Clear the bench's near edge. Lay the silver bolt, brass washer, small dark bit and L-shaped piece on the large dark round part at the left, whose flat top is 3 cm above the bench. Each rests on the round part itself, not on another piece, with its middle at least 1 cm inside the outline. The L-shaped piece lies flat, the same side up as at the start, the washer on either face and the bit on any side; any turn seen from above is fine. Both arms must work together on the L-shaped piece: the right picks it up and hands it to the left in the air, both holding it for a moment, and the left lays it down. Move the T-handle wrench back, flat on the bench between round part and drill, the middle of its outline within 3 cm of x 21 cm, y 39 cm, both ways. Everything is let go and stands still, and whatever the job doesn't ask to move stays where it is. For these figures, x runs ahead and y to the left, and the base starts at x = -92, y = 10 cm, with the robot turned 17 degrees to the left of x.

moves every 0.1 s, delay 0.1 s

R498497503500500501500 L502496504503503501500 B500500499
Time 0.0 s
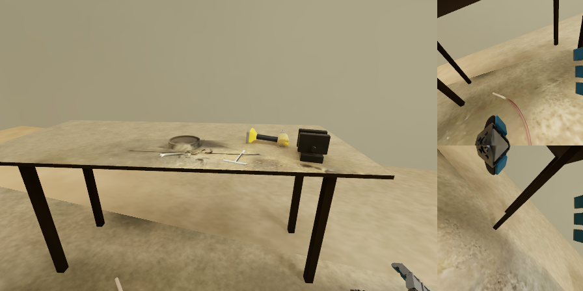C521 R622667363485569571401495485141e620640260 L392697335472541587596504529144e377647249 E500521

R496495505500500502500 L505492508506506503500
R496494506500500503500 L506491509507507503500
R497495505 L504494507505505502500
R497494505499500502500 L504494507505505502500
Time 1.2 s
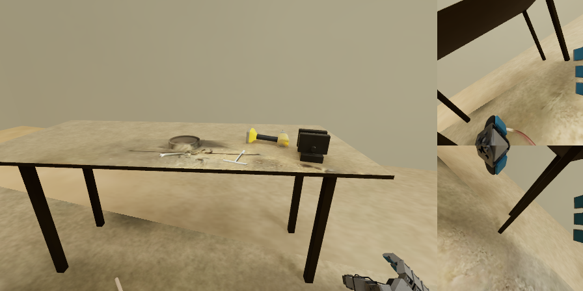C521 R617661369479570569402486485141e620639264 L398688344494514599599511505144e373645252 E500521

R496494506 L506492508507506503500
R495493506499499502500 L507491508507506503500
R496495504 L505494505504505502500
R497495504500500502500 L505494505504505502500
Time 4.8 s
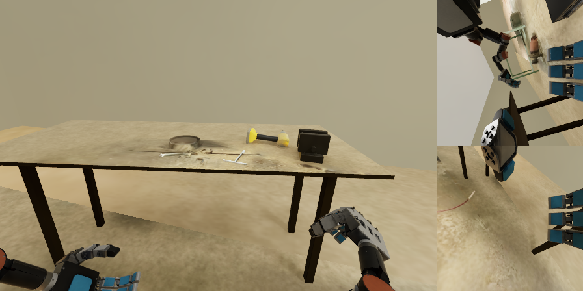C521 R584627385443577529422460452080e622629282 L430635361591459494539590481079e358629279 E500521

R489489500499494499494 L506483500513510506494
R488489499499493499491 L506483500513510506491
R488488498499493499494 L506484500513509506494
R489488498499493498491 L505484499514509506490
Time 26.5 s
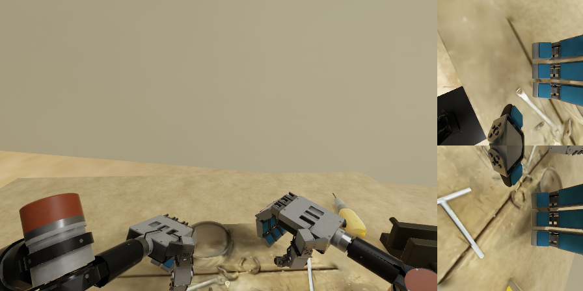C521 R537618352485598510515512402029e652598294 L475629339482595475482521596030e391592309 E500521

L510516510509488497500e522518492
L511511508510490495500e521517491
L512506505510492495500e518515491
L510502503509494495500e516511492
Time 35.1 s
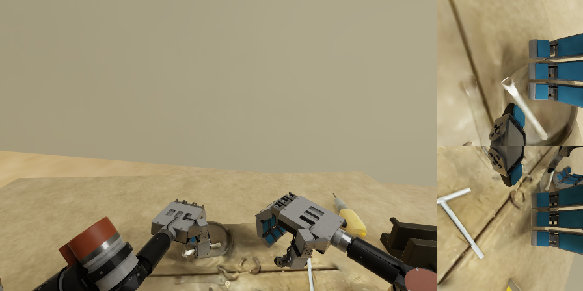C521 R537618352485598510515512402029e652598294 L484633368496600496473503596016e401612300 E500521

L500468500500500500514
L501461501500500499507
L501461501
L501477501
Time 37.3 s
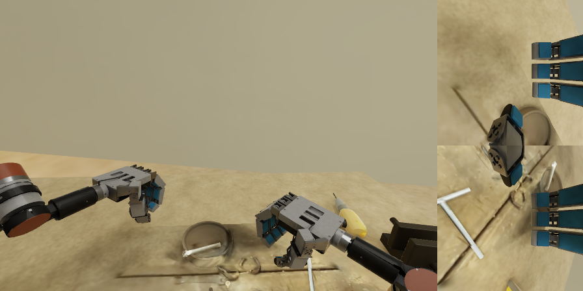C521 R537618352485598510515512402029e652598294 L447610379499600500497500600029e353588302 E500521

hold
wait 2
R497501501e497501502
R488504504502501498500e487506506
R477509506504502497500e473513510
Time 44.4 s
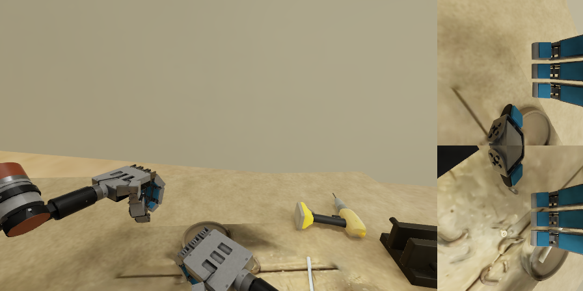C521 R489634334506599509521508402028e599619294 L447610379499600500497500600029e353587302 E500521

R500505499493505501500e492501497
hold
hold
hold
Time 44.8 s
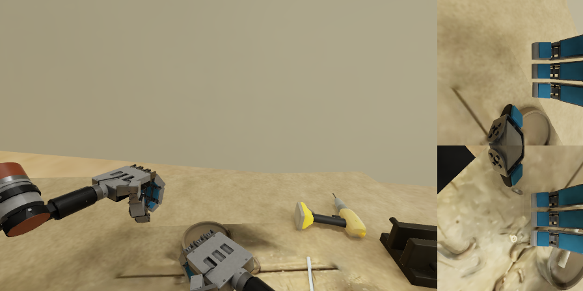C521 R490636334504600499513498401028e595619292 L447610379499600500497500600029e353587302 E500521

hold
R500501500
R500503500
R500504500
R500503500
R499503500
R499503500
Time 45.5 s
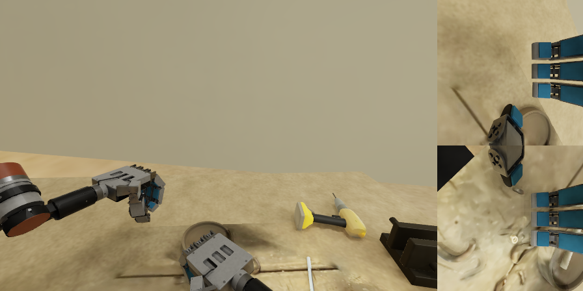C521 R489638334504600499512498401028e595620292 L447610379499600500497500600029e353587302 E500521

R500503500
R500502500
R500502500
R500503500
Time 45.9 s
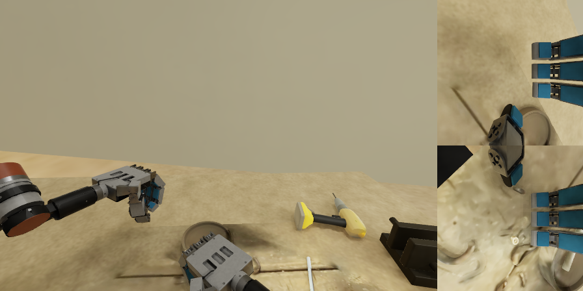C521 R489638334504600499513498401028e596620291 L447610379499600500497500600029e353587302 E500521

R500503500
R500503500
R500502500500500500493
R500502499500500500493
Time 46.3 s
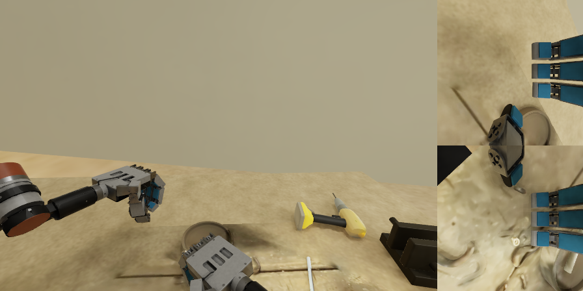C521 R489639334504600499513499401028e596621291 L447610379499600500497500600029e353587302 E500521

R500503499
R500502500
hold
hold
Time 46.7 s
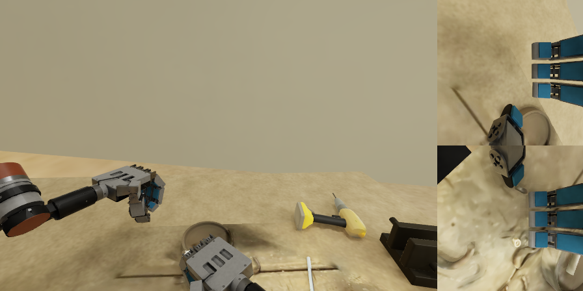C521 R489640334504600499513498401019e596621291 L447610379499600500497500600029e353587302 E500521

hold
hold
R500501500
R501502500
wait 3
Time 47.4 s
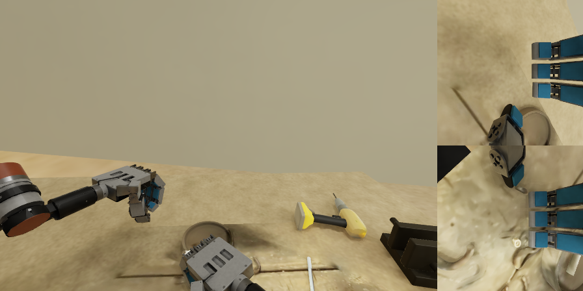C521 R489640334504600499513499401019e596621291 L447610379499600500497500600029e353587302 E500521

hold
R500499500
R501497500
R501498500
R501500500
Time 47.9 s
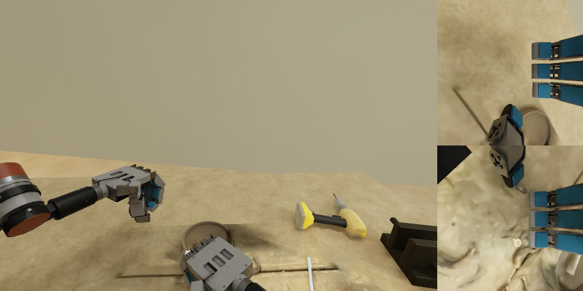C521 R490640334504600499513498401020e596621291 L447610379499600500497500600029e353587302 E500521

R501501500
R500502500
hold
hold
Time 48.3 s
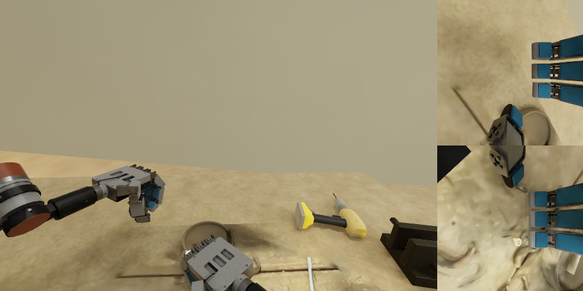C521 R490640334504600499512499401019e596621291 L447610379499600500497500600029e353587302 E500521

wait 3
R500501500500500499494
R500502500500500499494
R500502500500500500493
R500501500
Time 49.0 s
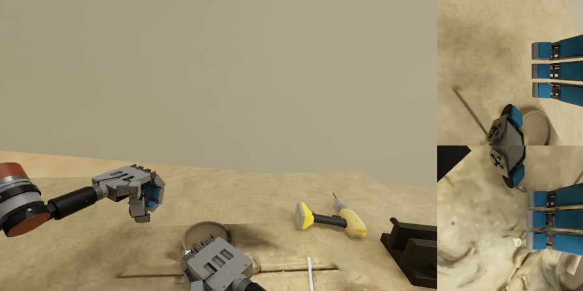C521 R490641334504600499512499401013e596621291 L447610379499600500497500600029e353587302 E500521

R500476500
R500450500
R498464500
R498489500
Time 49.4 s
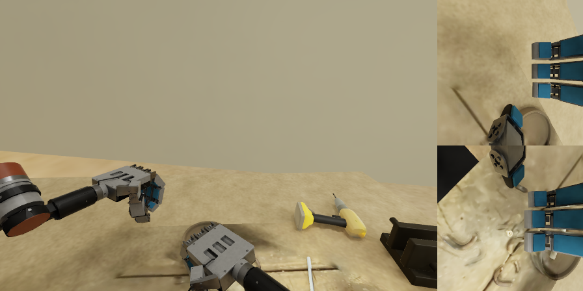C521 R490630334505600499512498401010e594616294 L447610379499600500497500600029e353587302 E500521

hold
hold
R501498508500502500500e499498501
R503495527501505499500e497491505
R506489546501507499500e496484509
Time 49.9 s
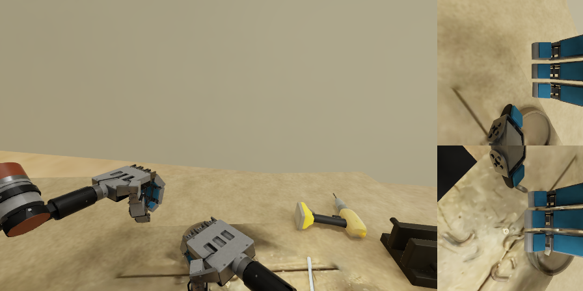C521 R490628338505600499510499401010e593614296 L447610379499600500497500600029e353587302 E500521

R510484555500509500500e495481510
R511484550500509501500e495482508
R508488532501506501500e497488505
R503494512e498495502
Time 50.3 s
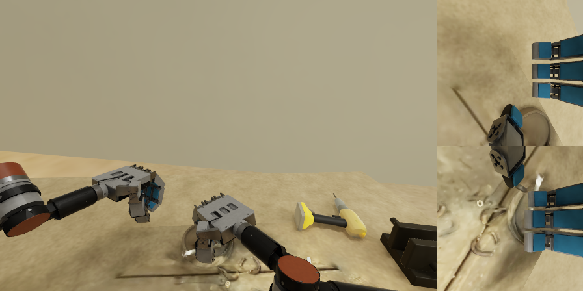C521 R494623358505600499498499400011e592608299 L447610379499600500497500600029e353587302 E500521

R500498502
hold
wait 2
R502502508500501500500e499498500
R508506526499505500500e498498500
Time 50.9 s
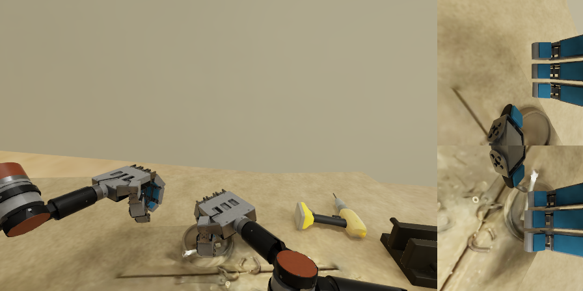C521 R495622360504600499497500400011e591606299 L447610379499600500497500600029e353587302 E500521

R516511544499508500500e497498500
R522514550500509501500e497499500
R524515545500509500500e498499499
R518511529500506499500e498499500
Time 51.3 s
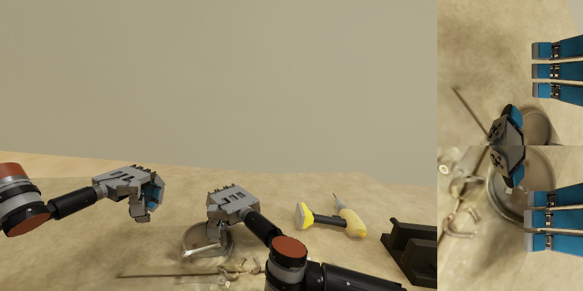C521 R502627378503600498485499401011e590606299 L447610379499600500497500600029e353587302 E500521

R507504511e499500500
R501501502
hold
hold
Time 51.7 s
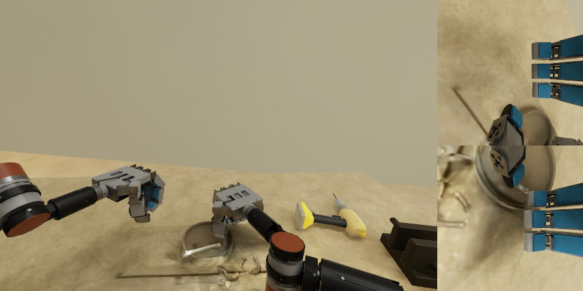C521 R505629383504600498482499402011e590606299 L447610379499600500497500600029e353587302 E500521

hold
R500501500
R500503500
R500503500
R500503500
R500503500
R500502500
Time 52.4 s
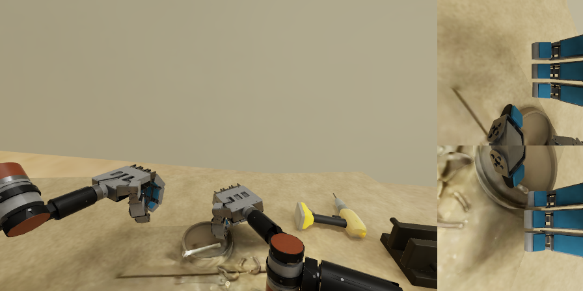C521 R505630383504600498482499402011e590606299 L447610379499600500497500600029e353587302 E500521

R500502500
R500503500
R500503500
R500502500
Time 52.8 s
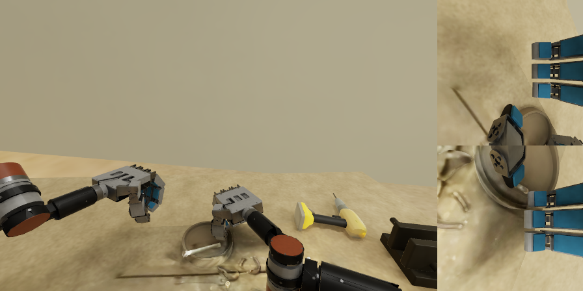C521 R505631383504600498482499402011e590607299 L447610379499600500497500600029e353587302 E500521

R500502500
R500502500
R500503500
R499503500
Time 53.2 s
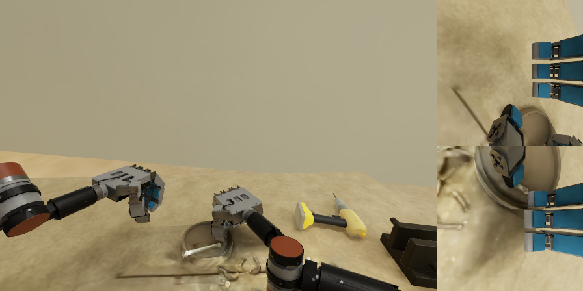C521 R505632383504600498482499402011e590607298 L447610379499600500497500600029e353587302 E500521

hold
hold
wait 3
R500500500499500501517
R500500500499500501517
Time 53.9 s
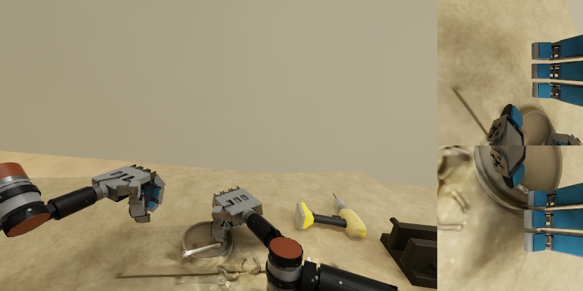C521 R505633383504600498482499402014e589607298 L447610379499600500497500600029e353587302 E500521

R501500500500500500509
hold
hold
hold
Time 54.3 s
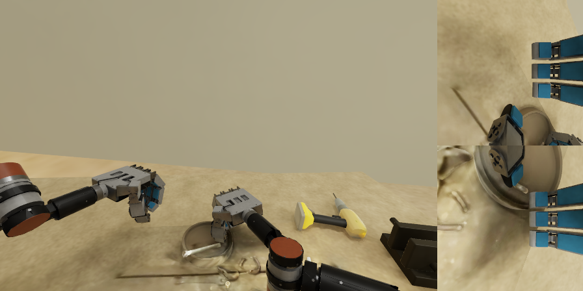C521 R505633383503600498482498402023e590607299 L447610379499600500497500600029e353587302 E500521

R500476501500500500507
R500452501500500500506
R499466500
R499490500
hold
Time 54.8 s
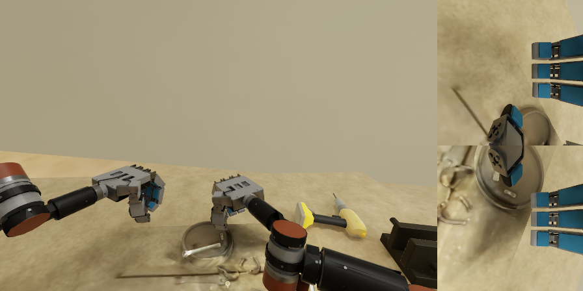C521 R505621383504600498482498402028e589602301 L447610379499600500497500600029e353587302 E500521

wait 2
R499498500e501500500
R498496499501498502500e503502500
R496493498502497504500e506505500
R495491498503496505500e508506500
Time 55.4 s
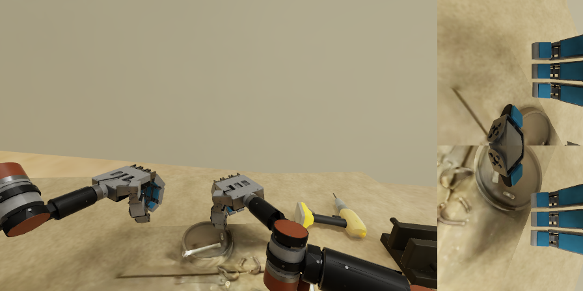C521 R504619383501600499484499401028e590602301 L447610379499600500497500600029e353587302 E500521

R493488496504495507500e510508499
R494485494505494508500e512510499
R495482492506493508500e514512498
R496480490506492509500e515513497
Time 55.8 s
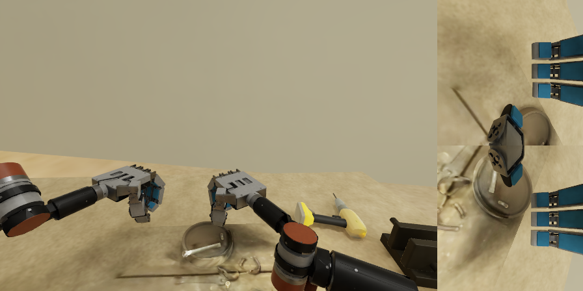C521 R501613381490599506492505400028e595606301 L447610379499600500497500600029e353587302 E500521

R497479487506491510500e517514496
R500478484507490509500e519516495
R504479480508490508500e520517494
R507481477508490507500e522517492
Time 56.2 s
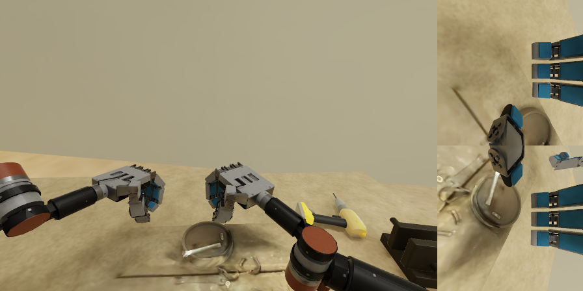C521 R499603374475596514506515401029e602612299 L447610379499600500497500600029e353587302 E500521

R511484475508490506500e523517491
R515487473508490504500e523518489
R518493472508491502500e523518487
R520498472507492500500e524517486
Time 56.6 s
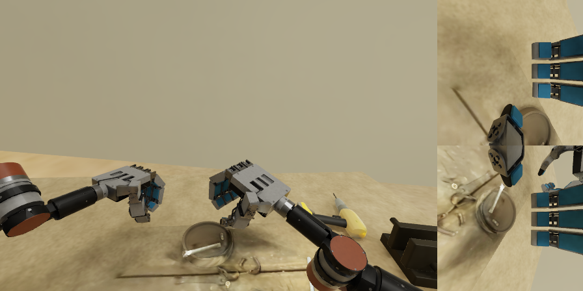C521 R504597362465591520519528406029e612620294 L447610379499600500497500600029e353587302 E500521

R524505473507493497500e524516485
R525510474506494496500e524515484
R528516478505496493500e524514483
R530522481504498492500e524512482
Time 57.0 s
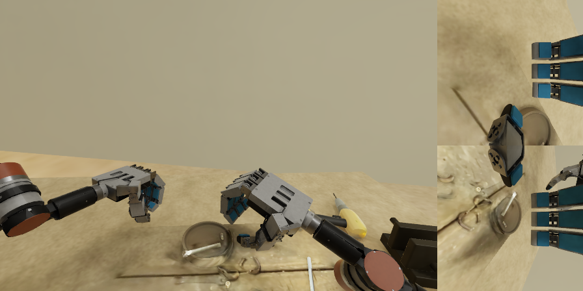C521 R514599350467591526530537412029e622627288 L447610379499600500497500600029e353587302 E500521

R532531479502498490500e522514479
R536536482500500488500e521515478
R540541484499502486500e520514477
R544546485498503484500e519514476
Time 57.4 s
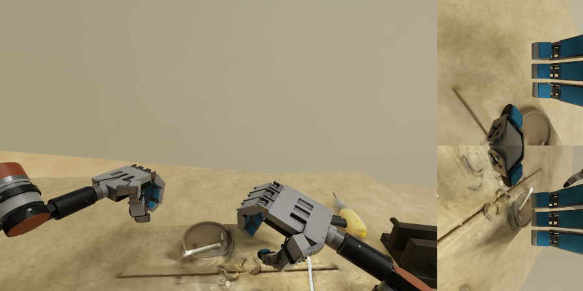C521 R526607346478593531534537413029e631630281 L447610379499600500497500600029e353587302 E500521

R545546487497504484500e519511477
R543538492497506487500e517507482
R539528499497508490500e513504488
R536524501498508491500e510503492
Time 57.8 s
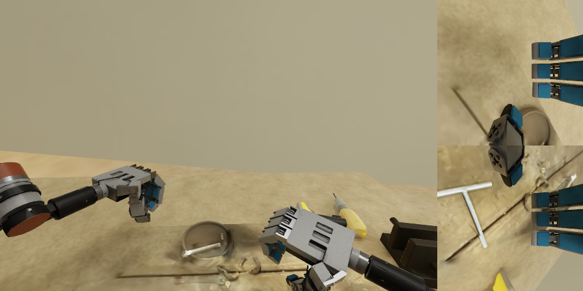C521 R544624343500596529533527409029e640634271 L447610379499600500497500600029e353587302 E500521

R533519502498507492500e508503494
R529516502498507494500e505503496
R523513502499506495500e501503495
R517509501499504496500e499500499
